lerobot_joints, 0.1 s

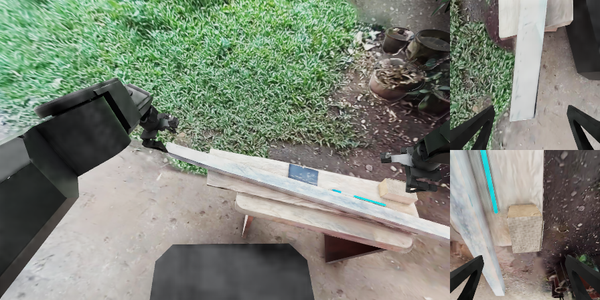R joints -35 47 40 -40 22 69 17, 466 -567 125, -10 -21 -97, 95 -32 -3, 94. L joints 57 -8 -71 4 -49 -54 52, 620 227 112, -10 -41 -91, -97 23 1, 83. Torso joints 130. Base. Camera 218 26 727, 51 0 -86, -1 -100 0
{"right_j1.pos": -35.3, "right_j2.pos": 46.9, "right_j3.pos": 40.4, "right_j4.pos": -40.0, "right_j5.pos": 21.5, "right_j6.pos": 68.7, "right_j7.pos": 17.1, "right_grip.pos": 94, "left_j1.pos": 56.6, "left_j2.pos": -8.1, "left_j3.pos": -70.7, "left_j4.pos": 3.8, "left_j5.pos": -48.6, "left_j6.pos": -53.9, "left_j7.pos": 51.7, "left_grip.pos": 83, "t1.pos": 130.0, "forward.pos": 0.0, "left.pos": 0.0, "turn_left.pos": 0.0}

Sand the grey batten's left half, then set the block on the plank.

{"right_j1.pos": -35.3, "right_j2.pos": 47.7, "right_j3.pos": 40.0, "right_j4.pos": -41.1, "right_j5.pos": 20.7, "right_j6.pos": 69.7, "right_j7.pos": 17.6, "right_grip.pos": 94, "left_j1.pos": 57.2, "left_j2.pos": -7.8, "left_j3.pos": -71.1, "left_j4.pos": 3.6, "left_j5.pos": -49.5, "left_j6.pos": -54.2, "left_j7.pos": 52.7, "left_grip.pos": 83, "t1.pos": 132.3, "forward.pos": 0.0, "left.pos": 0.0, "turn_left.pos": 0.0}
